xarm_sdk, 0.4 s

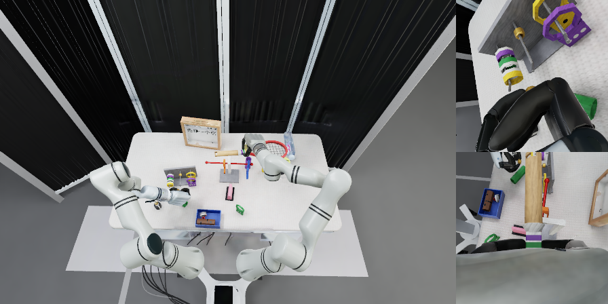R 467 -85 316, -10 58 -81, 99 13 -3, 19, tips -15 99 105, -32 118 133, -29 87 77, -41 86 60, -60 81 54. L 370 243 99, 63 40 -67, -27 -69 -67, 16, tips 15 96 107, 41 111 136, 36 84 80, 49 85 63, 64 81 53. Camera -173 -37 1255, 56 2 -83, 3 -100 -1
right.set_servo_cartesian([467.3, -85.0, 316.2, -177.7, -35.9, 96.0])
right.set_gripper_position(158)
right.move_thumb(-14.6, 98.9, 105.2)
right.move_index(-32.2, 118.2, 133.3)
right.move_middle(-28.6, 87.0, 77.4)
right.move_ring(-40.8, 85.8, 59.8)
right.move_little(-59.9, 81.0, 54.4)
left.set_servo_cartesian([370.1, 243.2, 98.7, -135.0, -19.3, -39.6])
left.set_gripper_position(130)
left.move_thumb(14.8, 96.3, 107.1)
left.move_index(40.6, 110.5, 135.5)
left.move_middle(35.6, 84.3, 80.5)
left.move_ring(48.5, 85.4, 63.3)
left.move_little(64.2, 81.0, 53.3)

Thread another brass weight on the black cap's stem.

right.set_servo_cartesian([467.1, -84.9, 316.0, -177.7, -35.9, 96.0])
right.set_gripper_position(0)
right.move_thumb(-14.8, 98.5, 106.1)
right.move_index(-32.2, 118.0, 133.2)
left.set_servo_cartesian([360.9, 258.3, 102.8, -146.0, -22.7, -21.3])
left.set_gripper_position(0)
left.move_thumb(14.9, 96.3, 107.2)
left.move_little(64.1, 81.0, 53.2)
